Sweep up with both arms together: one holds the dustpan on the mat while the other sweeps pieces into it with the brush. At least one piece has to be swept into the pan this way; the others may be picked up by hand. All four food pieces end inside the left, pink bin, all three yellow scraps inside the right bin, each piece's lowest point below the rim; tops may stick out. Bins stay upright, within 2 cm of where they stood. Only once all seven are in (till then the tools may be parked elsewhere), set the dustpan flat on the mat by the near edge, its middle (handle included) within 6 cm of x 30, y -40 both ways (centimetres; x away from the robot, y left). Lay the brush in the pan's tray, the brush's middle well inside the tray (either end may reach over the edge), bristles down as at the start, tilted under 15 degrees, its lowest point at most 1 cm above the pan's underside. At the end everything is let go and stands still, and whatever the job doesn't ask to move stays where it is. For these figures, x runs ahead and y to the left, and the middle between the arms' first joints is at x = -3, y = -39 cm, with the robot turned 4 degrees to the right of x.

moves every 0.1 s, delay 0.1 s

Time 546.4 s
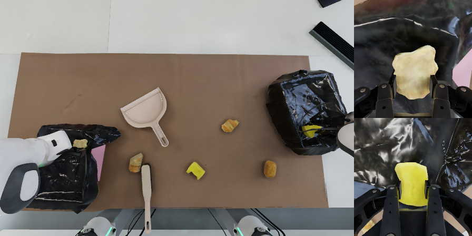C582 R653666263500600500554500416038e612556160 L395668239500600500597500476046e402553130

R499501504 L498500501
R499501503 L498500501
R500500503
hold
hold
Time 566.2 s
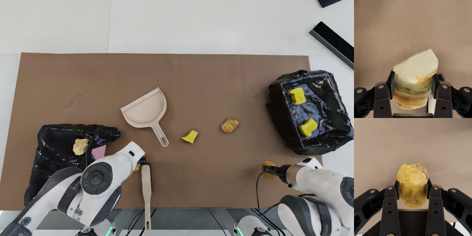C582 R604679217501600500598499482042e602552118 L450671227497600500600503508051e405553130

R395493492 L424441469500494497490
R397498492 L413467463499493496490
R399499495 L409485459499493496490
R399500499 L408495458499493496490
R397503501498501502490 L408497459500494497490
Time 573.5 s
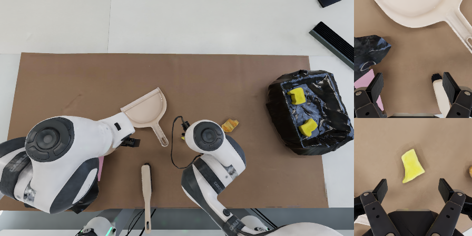C582 R519673252501600500556499417087e587560166 L450646249500600500598500482085e405553141

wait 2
R499511501
R499522501
R499534502
R498543504
R496545505
R494543506
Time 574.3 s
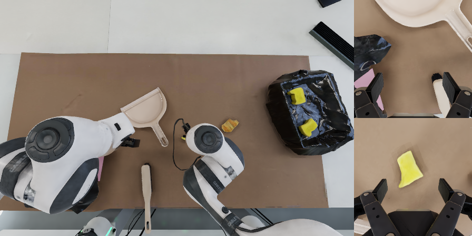C582 R521681250501600500557500418087e587561167 L450647249500600500598500482085e405553141

R493534507
R493526507
R494517507500502501460
R494511507500502501460
R494509506500501501460
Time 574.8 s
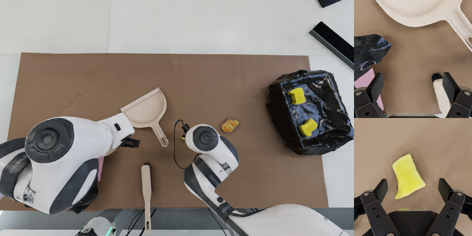C582 R520688250500600500557500418071e586563171 L450647249500600500598500482085e405553141

R495508506500501500460
R495508505500501500460
R495508505500501500460
R495498505500501500462
R495488505500501500462
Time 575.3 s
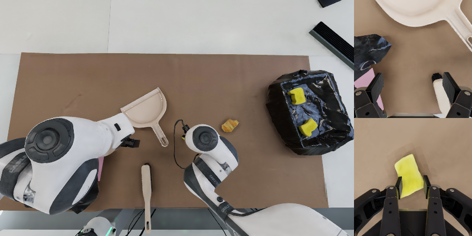C582 R520688251500600500556500417039e586563171 L450647249500600500598500482085e405553140

R505464506500502500462 L508502497
R515444506500504500490 L515504494
R542438505499509500490 L536509486
R565438504499513501490 L556514479
R585450502499515501490 L575519473
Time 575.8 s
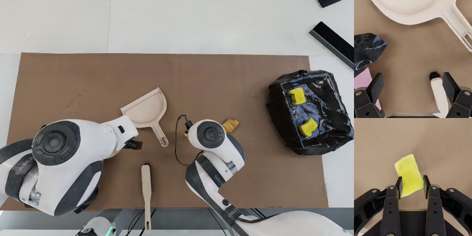C582 R527675256501600501549501413038e588560166 L456648246500600499598500480085e406553141

R595464499498516501490 L586523471
R597474495498516502490 L590526471
R594479494498516502490 L591528474
R591479494498516502490 L590528476
R589478494499516503490 L591527480
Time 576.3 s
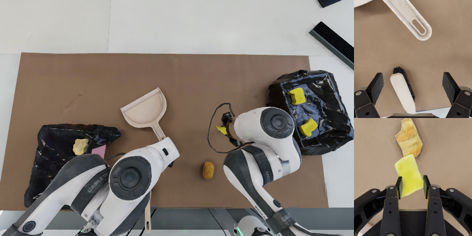C582 R564666261502600501528501404038e596555155 L487655230501600499598499480085e412555144

R587477495499516503490 L591526482
R586477495499516503490 L593527482
R585476496499516504490 L595527482
R584477497499516504490 L596528481
R583476499499516504490 L591527483
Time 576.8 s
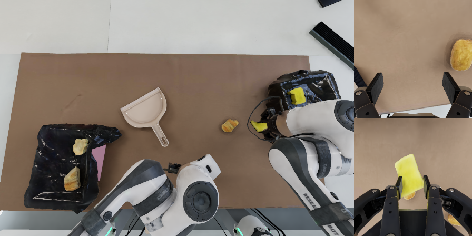C582 R600660263503600501504501400038e601553151 L518663218500600499598499480085e422560155

R582475501499515504490 L586526485
R581474504499515504490 L563527493
R582475507499515504490 L543527500501498502500
R582477510499515504490 L523521506501498502500
R583480514499515504490 L512513509502497502500
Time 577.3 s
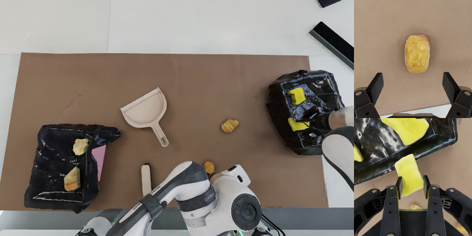C582 R635652264504600501480502402038e607553152 L539671211502600498598498479085e433568164

R583485517499515505490 L508506510503497502500
R584489518499515505490 L507503509503497502500
R571502518499513505490 L506503508503497502500
R557513517500510505490 L505505508503497503500
R537524515500506505490 L505505505502498502500
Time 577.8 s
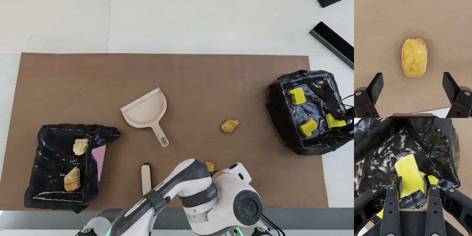C582 R667649267504600500460502409038e613557160 L539672213501600499598499480085e435570166

R523530514500503505490 L505505502
R512533513501501505490 L504504501
R506534511502500504490 L501502501
R503530509502500504490
R500527506502499504490 L498498501
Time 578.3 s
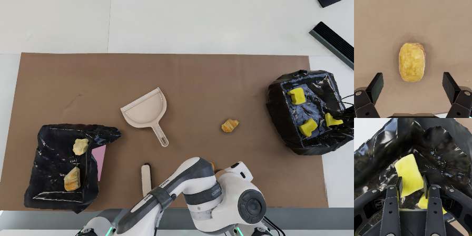C582 R674664269503600498455500411038e618561169 L541673214500600500598500481085e436571167

R498517504502499504490 L498498500
R497508502502499504490 L498498499
R496501502502499504490 L498499499
R496497501503499504490 L498499499
R496497502503499504490 L498499499
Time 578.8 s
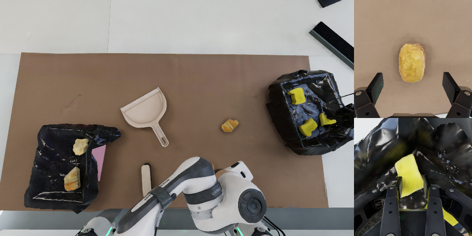C582 R675668270503600498455499411038e619563171 L541673214500600500598500481085e436571167

R496497501503499504490 L498499499
R497497500502498503490 L498499499
R497497499 L498499500
R497497499 L498499500
R497497500 L498499500
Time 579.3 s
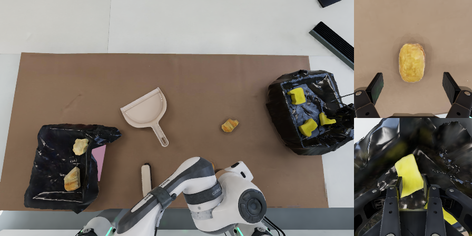C582 R674668270500600500456500410038e619563171 L541673214500600500598500481085e436571167

R497497499 L498499499
R497498499 L498499499
R498498499 L498500499
R499500498 L498501499
R499501497
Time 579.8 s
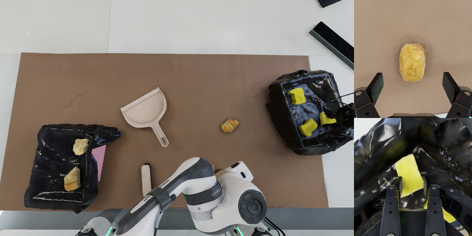C582 R674667271500600501457501410038e619563171 L541673214500600500598500481085e436571167

R499501497
hold
hold
hold
hold
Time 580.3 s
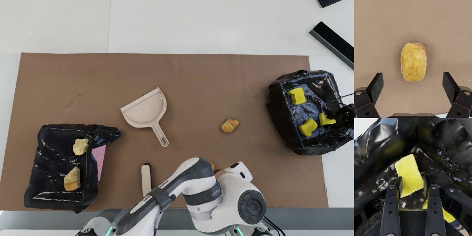C582 R673667270500600500457500410038e619562170 L540673214500600500598500481085e436571167

hold
R501500501500500500518 L501510500
R501500501500500500518 L502521500
R501500501500500500518 L502532500
R501500501500500500512 L505541501
R500491500 L507542502
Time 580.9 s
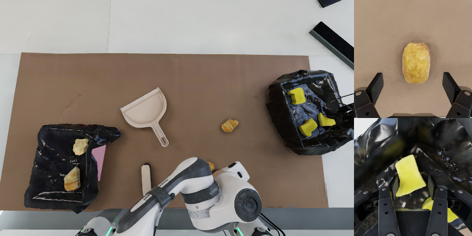C582 R674667270500600500457500410056e619562170 L539678213499600500598501481085e437572168

R500483500 L509541502
R490464495500497500500 L510532502
R479448490499494500500 L510523502
R455454480499487500500 L509514502501498499460
R435466470499481499500 L509508503501498499460
